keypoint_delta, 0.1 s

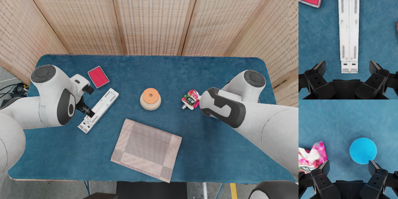R 322 798 270, -3 100 4, 67 4 -74, 76. L -300 745 246, 0 100 0, 81 1 -58, 85. Camera 873, 0 93 37, 100 0 0

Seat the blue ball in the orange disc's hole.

R529500496500503500512496487 L500501499498499502505500497
